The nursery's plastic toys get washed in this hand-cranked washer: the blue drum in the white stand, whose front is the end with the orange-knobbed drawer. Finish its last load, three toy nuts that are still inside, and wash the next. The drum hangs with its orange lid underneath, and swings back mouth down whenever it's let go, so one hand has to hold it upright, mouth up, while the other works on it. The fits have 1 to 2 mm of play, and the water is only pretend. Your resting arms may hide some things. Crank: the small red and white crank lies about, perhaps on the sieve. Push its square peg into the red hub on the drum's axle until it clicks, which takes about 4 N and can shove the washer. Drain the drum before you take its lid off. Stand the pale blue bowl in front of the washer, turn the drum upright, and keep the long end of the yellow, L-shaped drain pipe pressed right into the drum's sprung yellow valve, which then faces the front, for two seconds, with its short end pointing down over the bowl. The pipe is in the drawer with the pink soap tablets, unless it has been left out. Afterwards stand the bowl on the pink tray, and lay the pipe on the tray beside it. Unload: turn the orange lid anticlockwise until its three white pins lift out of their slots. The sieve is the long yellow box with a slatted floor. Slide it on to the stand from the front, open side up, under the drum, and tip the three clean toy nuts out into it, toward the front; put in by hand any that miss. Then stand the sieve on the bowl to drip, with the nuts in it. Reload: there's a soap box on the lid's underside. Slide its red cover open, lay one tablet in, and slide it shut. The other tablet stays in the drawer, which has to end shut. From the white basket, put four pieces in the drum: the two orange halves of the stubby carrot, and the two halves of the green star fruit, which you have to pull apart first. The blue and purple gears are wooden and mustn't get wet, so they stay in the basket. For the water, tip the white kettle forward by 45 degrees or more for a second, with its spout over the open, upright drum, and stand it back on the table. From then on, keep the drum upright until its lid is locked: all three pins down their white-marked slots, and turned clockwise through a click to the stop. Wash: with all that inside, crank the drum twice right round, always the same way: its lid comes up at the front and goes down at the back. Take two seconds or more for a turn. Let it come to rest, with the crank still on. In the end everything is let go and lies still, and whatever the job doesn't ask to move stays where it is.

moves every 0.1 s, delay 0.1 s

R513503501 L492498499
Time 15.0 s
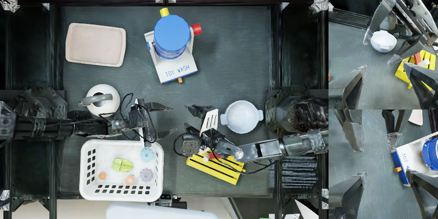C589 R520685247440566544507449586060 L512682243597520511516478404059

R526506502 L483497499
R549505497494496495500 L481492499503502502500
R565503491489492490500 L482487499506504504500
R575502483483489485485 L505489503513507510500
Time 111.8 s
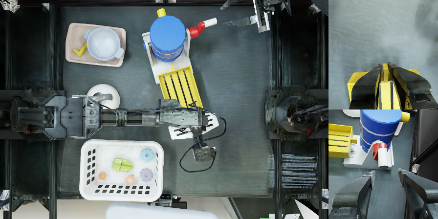C589 R546666319415550486473480594036 L528702234506597478404500471008

R498494499
R499496498
R499496499
R500497500
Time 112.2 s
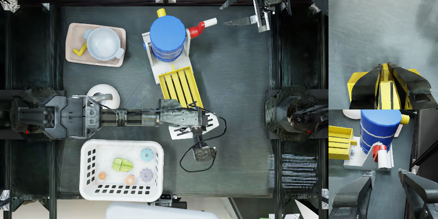C589 R546665319414549486473479594036 L528702234507597478404500471008

hold
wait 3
L501498500
R493506497499499501500 L502500494
R487513493498498503500 L504500488
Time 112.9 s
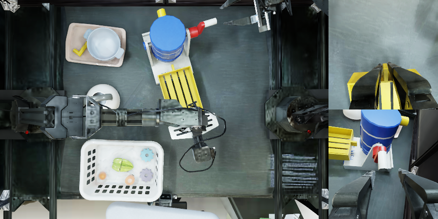C589 R546664319414549486472478594036 L528702234506597478404499471008

R479518492498499503500 L505498484
R476523492497500502500 L505496481
R480520494497500500500 L504497487
R487517495497500499500 L503497494
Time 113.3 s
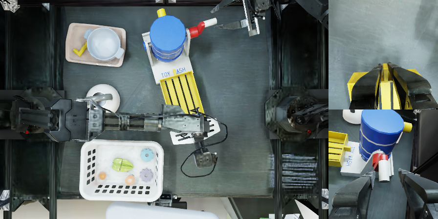C589 R538668317412546485472477593036 L529703229505597477404499472008

R494512497497500499500 L502498500
R499510499 L502497501
R501509499 L503496501
R501508499 L502497501
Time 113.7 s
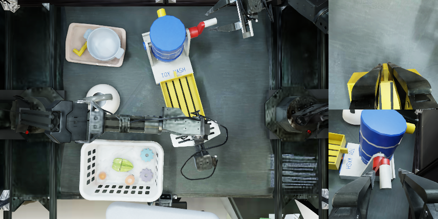C589 R536669316412545484471477593036 L529702228506597477404499472008

R502508499498501499464 L501499501
R503508500498501499464
R502506500498500499478
R502504500499500499485
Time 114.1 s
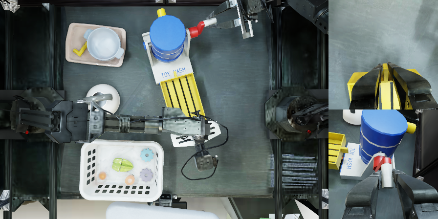C589 R536669316412545484472478593016 L529702228506597477404499472008

R502505500499500499485
R502505500499500499485
R502504500
R501505499 L501499501
R501504500
R501504500
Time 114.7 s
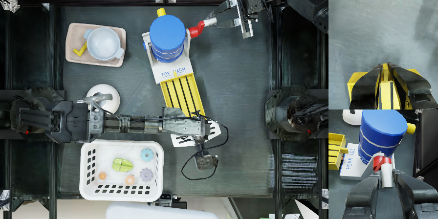C589 R536669316412545484472479594016 L529702228506597478404499472008

R501503499
R501504500
R501504499
R501503500
R501503499
R501503499
R500502499
R501502499
R500502499
R501503500
R501503499
R501504499500500499514
R501503500500500499508
R500502499500500499505
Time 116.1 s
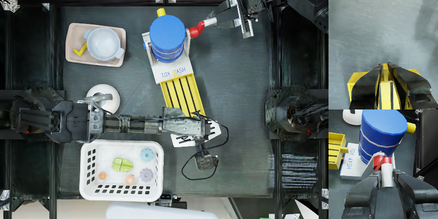C589 R537672316413547483471479593024 L529702228506597478404499472008

R498495500
R498495501
R498494500
R499495500
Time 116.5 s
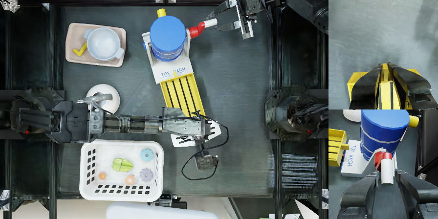C589 R537672316413547483471480594023 L529702228506597478404499472008

R499496500
R499496500
R499497499
R499498500501500501477
